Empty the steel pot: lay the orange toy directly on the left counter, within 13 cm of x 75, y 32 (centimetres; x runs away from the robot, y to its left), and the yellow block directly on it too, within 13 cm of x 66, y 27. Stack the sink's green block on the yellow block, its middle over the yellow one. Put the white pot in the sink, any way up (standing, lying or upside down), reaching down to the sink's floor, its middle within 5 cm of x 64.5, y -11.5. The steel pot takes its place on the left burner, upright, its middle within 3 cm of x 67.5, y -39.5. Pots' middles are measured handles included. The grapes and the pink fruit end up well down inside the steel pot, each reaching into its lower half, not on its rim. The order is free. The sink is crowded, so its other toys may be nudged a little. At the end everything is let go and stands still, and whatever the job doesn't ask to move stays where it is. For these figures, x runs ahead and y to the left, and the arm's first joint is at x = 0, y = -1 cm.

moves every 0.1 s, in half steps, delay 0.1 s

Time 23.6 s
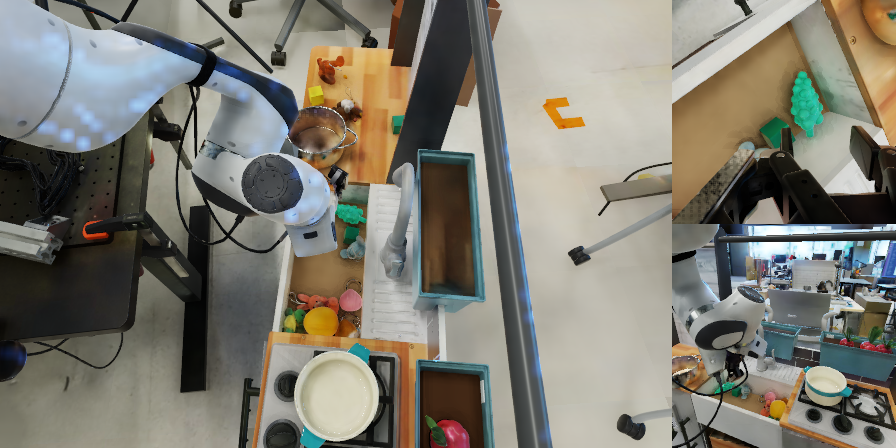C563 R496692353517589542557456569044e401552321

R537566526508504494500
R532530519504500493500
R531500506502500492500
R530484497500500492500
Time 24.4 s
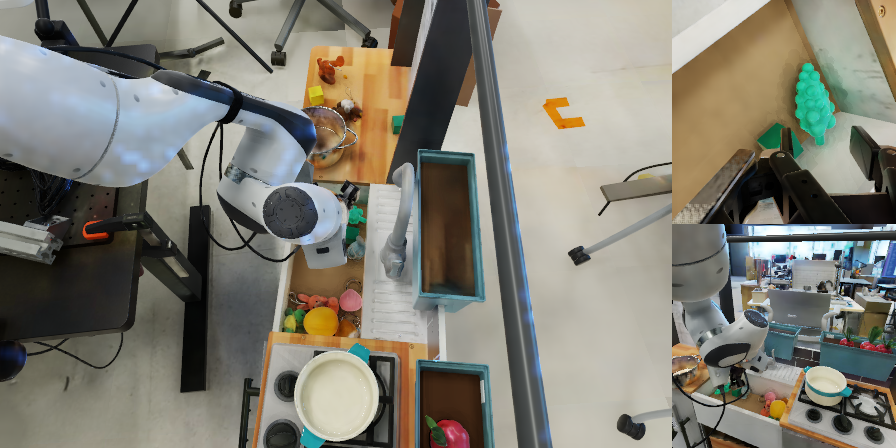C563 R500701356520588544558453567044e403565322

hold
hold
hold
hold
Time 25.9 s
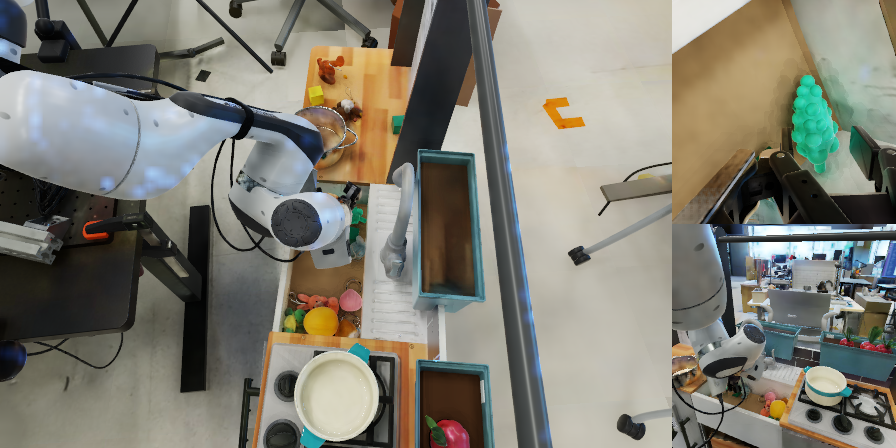C563 R502711364521585549555449566044e403578326

R517532513
R514530510
R513528507e502530532
R509522504e503520528
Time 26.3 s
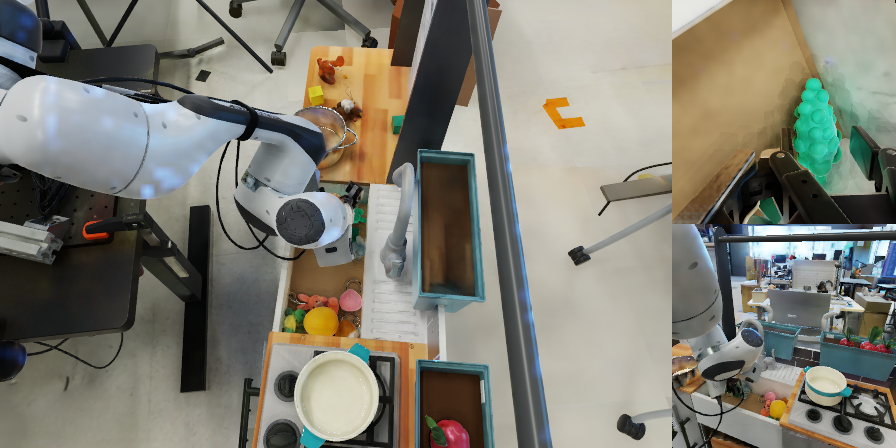C563 R503715366521584550555448565044e403582329

R504516499
R503512497
R502510494
R502510492
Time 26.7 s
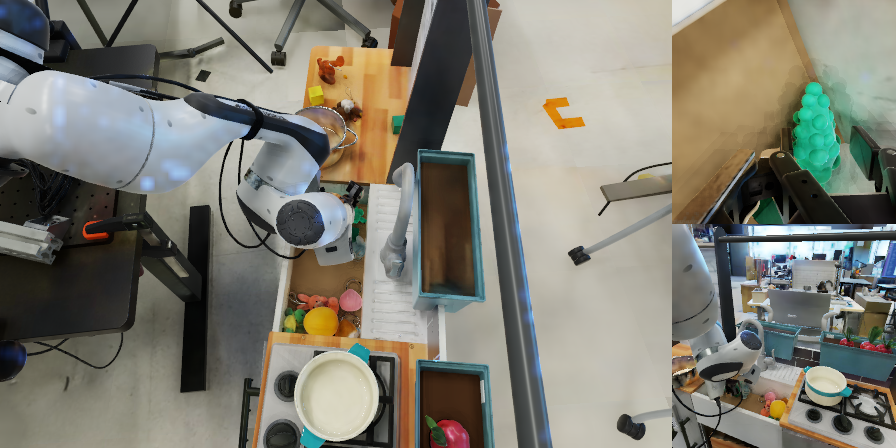C563 R504715367522584550555447565044e404583331

R502510492
R502510492
R502510492
R502510494
R502508499
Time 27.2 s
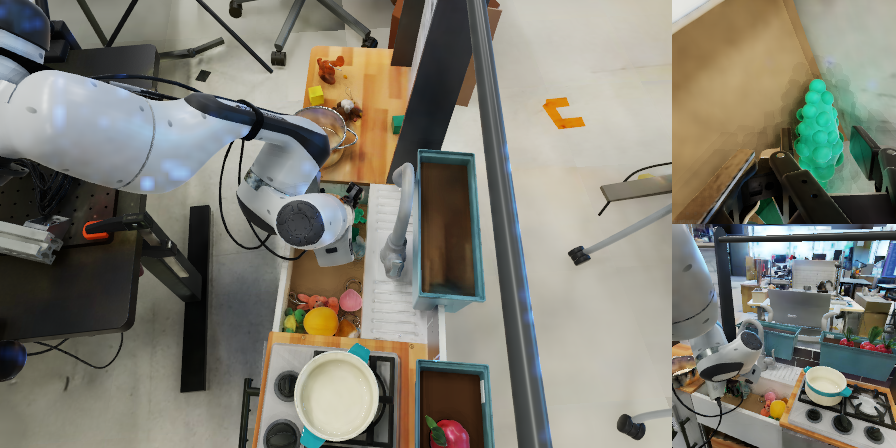C563 R504716366522584549555448566044e404583331

R502506501498500499460
R500504500500500500460
R501502498500502500460
R499502498500502500466
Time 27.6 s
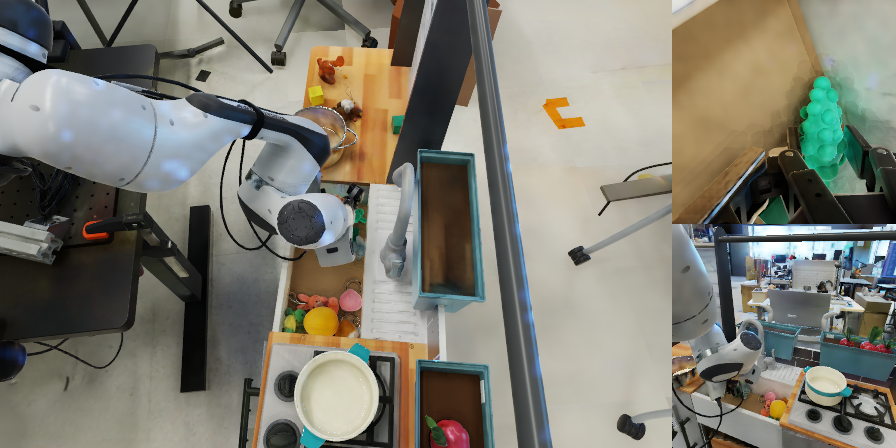C563 R504716366522585549554448566035e404583332

R499502498500502500466
R499502498500502500466
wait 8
R481472493
R462442486
R450402479
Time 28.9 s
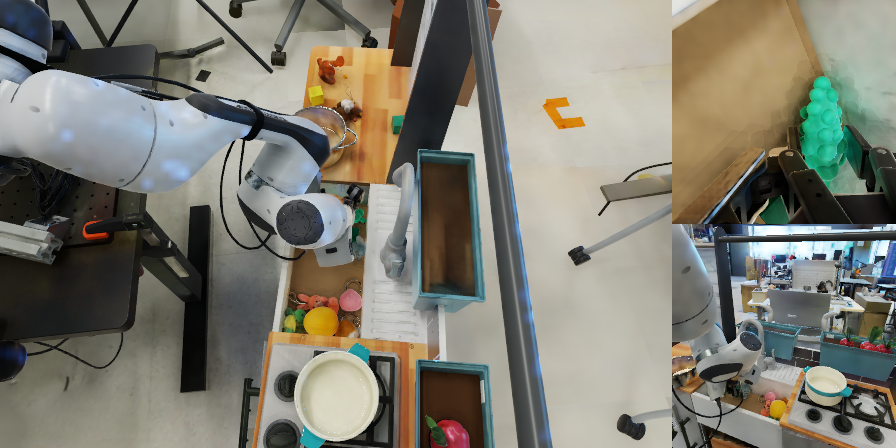C563 R504716365524585548556448565035e404580329

R443360479
R441330482501492502490
R436318485501490502490
R425314493499490504490
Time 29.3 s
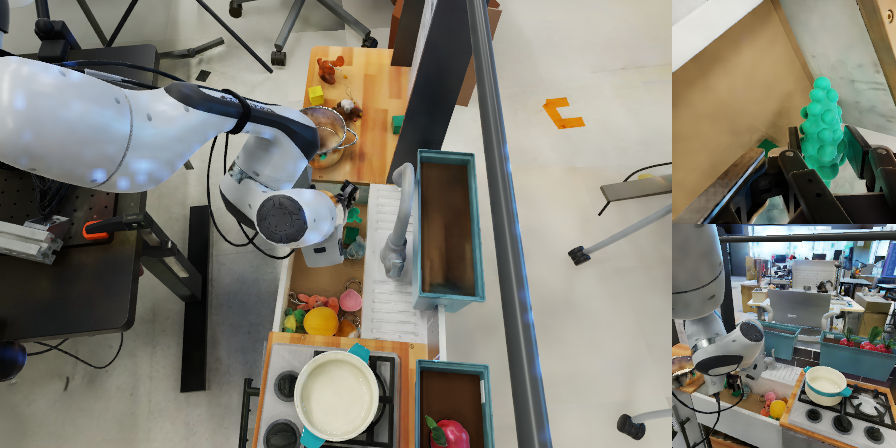C563 R501701360525584548557447563035e402566322

R417316501499490504490
R412330545487496511490
R410344584475502518490
R430384633463508523490
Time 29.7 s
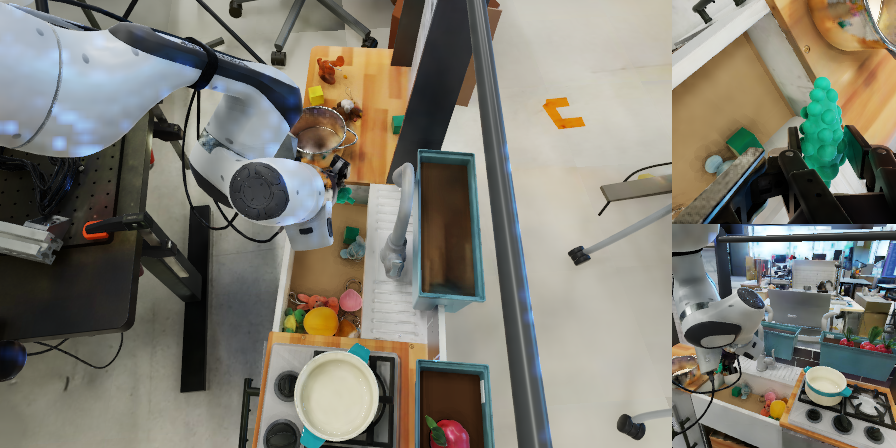C563 R494679363522585548558449564035e400544324

R454418660454510527490
R479462652455512523490
R498496634460512518490
R502524596469510517490
